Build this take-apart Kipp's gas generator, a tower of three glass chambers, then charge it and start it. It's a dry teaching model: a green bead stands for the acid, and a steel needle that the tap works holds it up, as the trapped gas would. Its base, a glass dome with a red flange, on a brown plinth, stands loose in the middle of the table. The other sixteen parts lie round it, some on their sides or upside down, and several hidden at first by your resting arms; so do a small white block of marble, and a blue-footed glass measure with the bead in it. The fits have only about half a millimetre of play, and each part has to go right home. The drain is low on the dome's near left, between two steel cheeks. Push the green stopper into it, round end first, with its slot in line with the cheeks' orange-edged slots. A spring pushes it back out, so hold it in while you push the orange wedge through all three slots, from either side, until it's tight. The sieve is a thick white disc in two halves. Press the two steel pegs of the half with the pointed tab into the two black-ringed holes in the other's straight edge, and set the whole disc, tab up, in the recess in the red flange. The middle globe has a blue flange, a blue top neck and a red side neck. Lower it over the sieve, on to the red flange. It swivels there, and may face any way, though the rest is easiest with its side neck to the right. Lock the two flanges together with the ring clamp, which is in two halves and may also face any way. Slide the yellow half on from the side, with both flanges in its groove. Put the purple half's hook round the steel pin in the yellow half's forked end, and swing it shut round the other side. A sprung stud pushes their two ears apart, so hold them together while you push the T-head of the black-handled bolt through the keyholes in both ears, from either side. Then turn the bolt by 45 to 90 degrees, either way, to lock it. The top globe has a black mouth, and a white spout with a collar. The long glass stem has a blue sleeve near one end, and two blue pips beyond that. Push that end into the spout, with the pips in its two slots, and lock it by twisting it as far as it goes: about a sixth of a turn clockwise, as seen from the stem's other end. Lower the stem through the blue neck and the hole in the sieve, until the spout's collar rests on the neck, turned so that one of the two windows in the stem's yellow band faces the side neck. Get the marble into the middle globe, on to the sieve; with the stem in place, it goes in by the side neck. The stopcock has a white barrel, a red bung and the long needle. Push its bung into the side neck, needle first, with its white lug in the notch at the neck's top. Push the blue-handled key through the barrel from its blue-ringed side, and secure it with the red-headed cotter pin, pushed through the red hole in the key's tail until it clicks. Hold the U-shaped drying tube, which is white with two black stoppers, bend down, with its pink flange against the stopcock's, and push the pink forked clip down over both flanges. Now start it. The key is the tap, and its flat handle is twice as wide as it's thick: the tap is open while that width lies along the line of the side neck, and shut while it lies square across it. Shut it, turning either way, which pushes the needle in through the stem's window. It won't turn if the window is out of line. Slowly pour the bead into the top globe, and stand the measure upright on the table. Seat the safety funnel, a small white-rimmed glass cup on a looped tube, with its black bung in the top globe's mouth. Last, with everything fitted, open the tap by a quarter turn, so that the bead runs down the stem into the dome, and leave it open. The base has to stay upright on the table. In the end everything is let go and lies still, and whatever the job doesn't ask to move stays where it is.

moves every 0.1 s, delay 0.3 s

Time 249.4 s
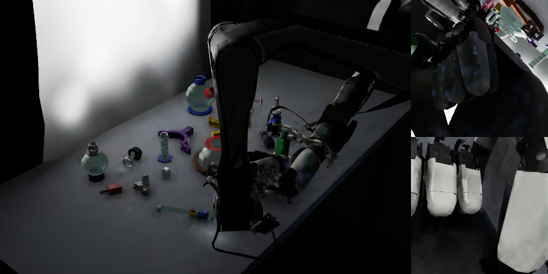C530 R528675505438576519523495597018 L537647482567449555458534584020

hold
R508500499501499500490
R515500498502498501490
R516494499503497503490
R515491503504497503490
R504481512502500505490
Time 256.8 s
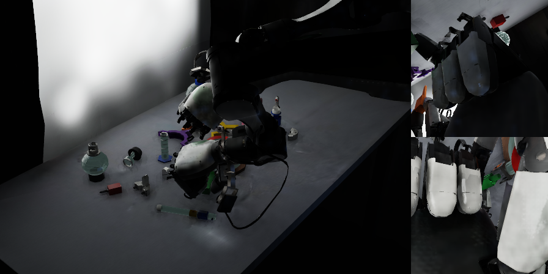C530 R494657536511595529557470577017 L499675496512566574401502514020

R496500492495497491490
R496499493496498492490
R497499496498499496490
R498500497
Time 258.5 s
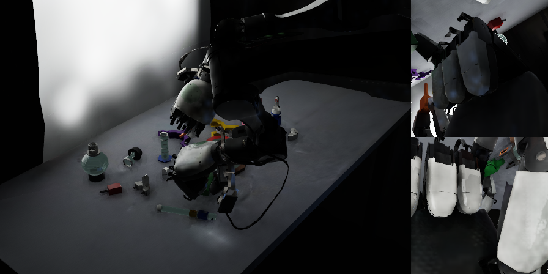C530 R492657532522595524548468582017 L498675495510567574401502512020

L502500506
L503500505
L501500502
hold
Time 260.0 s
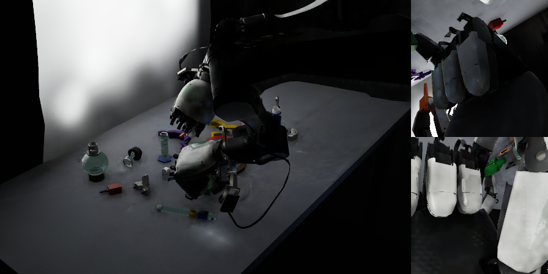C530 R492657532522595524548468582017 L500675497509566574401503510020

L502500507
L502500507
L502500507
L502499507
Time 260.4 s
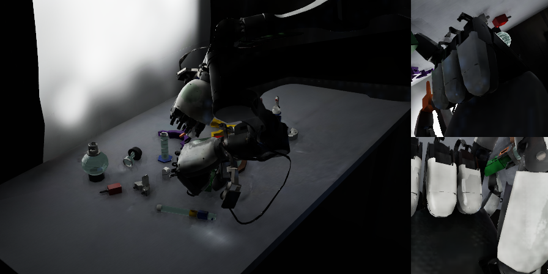C530 R492657532522595524548468582017 L500676500509566574401503510020

L502500507
L502500507
L502500508
L502499508
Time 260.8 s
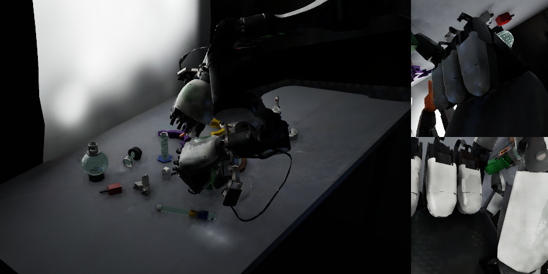C530 R492657532522595524548468582017 L501676502509567574401503510020

L503499509
L502500508
L502500507
L502500505
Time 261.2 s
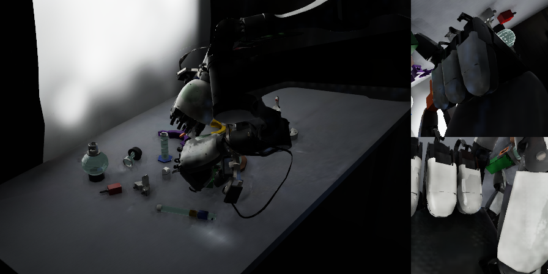C530 R492657532522595524548468582017 L501676503508568573400502509020

L502500505
L502499505
L502499504
L502500504
L502500504
L502499503
L502499502
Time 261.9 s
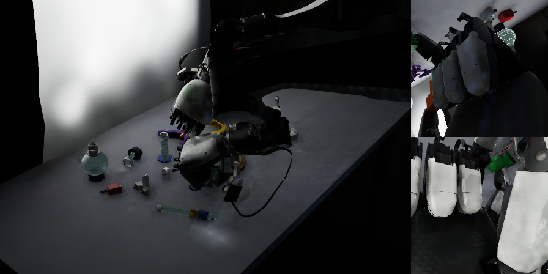C530 R492657532522595524548468582017 L501676504508567573400502509020

L502499501
hold
L499499501
L498498501499501500490
L500499503500500500490
L501499505
L501500504
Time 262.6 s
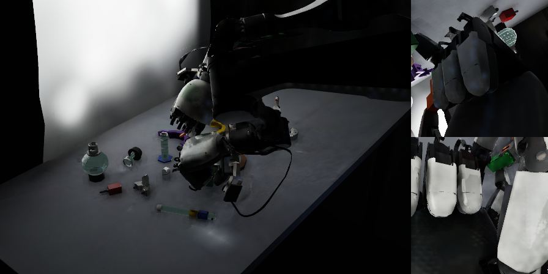C530 R492657532522595524548468582017 L501676505509568573401502510020

L501499503
hold
hold
hold
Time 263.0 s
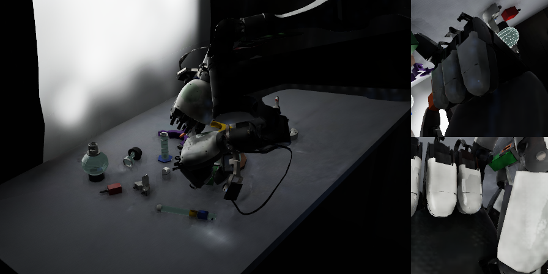C530 R492657532522595524548468582017 L501676506509567574400503509020

R499490501502498501490
R498480502504497502490
R496463504509494505490
R494451505512492508490
R495449511514492509490
R497452516515494509490
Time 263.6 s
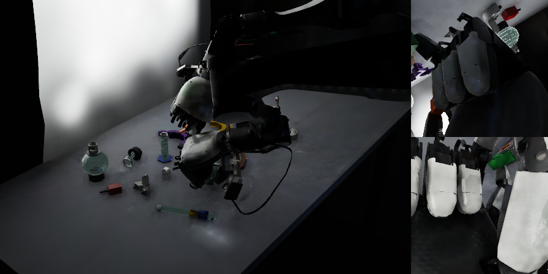C530 R492651533519593531546464581017 L501676506509567574400503509020

R500460521516496509490
R502465524516497510490
R504472526515499511490
R506476528515500511490
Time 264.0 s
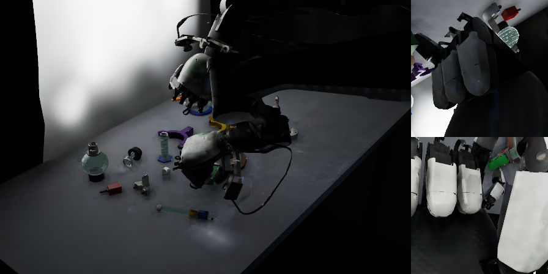C530 R490633538506586550544453576017 L501676506509567574400503509020

R508483529515499511490
R510489529514499511490
R514495528513499512490
R516499526513499513490
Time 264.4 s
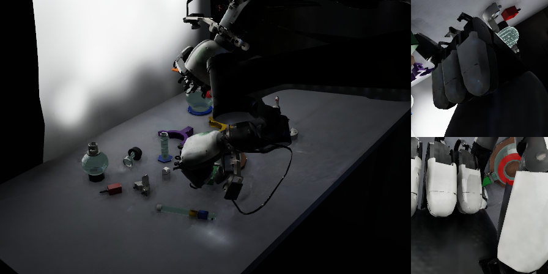C530 R492624548494573568550443566017 L501676506509567574400503509020

R520506521512496512490
R521510516511494512490
R526517507508491511490
R528522500507489510490
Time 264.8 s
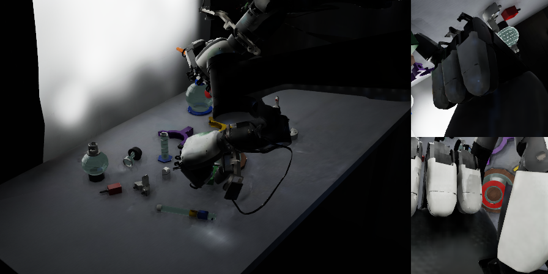C530 R496622557480557579559442557017 L501675506509567574400503509020

R530526493504488508490
R529528487502487505490
R524522488501489503490
R522521486499490501490
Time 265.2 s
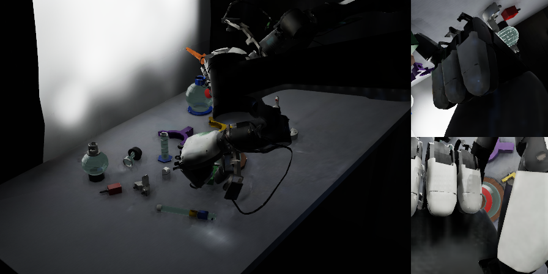C530 R504628557461545580559446559017 L501675506508567574400502509020

R521523482497490501490
R521523480497490501490
R522525478496490500490
R521524476495490499490
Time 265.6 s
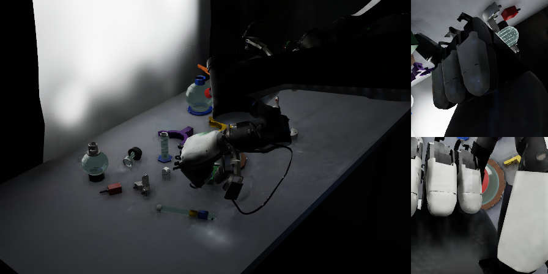C530 R512637550448544573552448568017 L501675506508567574400502509020

R519521478495491499490
R518521477494492499490
R518522476493492499490
R518523475492493498490
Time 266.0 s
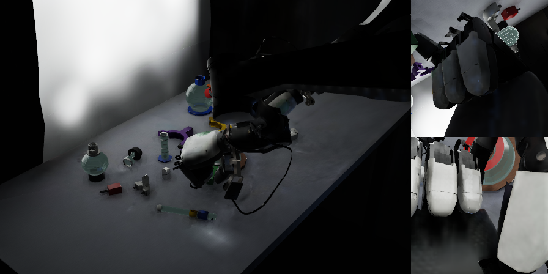C530 R519645542439548563543453577017 L501675506508567574400502509020

R518524474491494498490
R517525472490494497490
R517526471488495496490
R515525469489494497490
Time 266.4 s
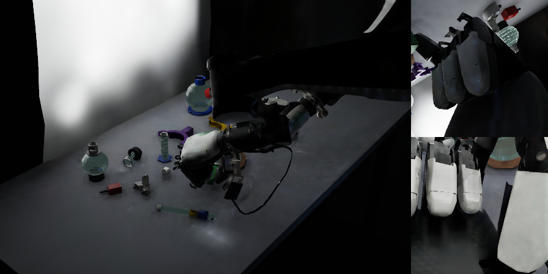C530 R525653534434554552534459585017 L501675506509567574400502509020

R513525470488495496490
R512526469488496496490
R507515479493497498490
R505516478491498497490
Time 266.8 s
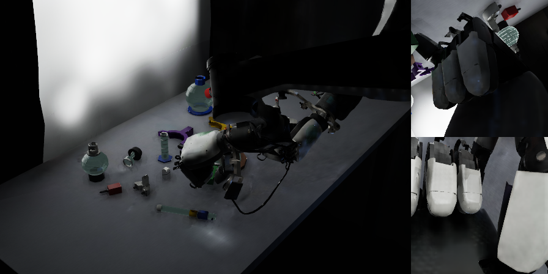C530 R531663523434565539527472592017 L501675506509567574400502509020

R503517476489499498490
R502518476490500498490
R500517478491500497490
R497513482493500498490
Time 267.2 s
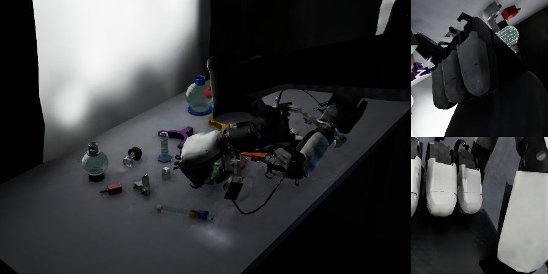C530 R533669515435571529524483596017 L501675506509567574400502509020

R495509486494500499490
R497506490496500499490
R495503494
R493501497
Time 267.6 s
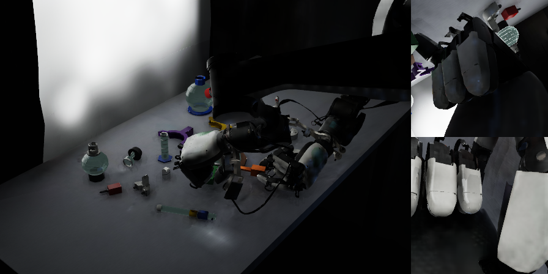C530 R532674509438575522524492597017 L501675506509567574400502509020

R491500499499500501490
R491499500
R491498499
R492498499
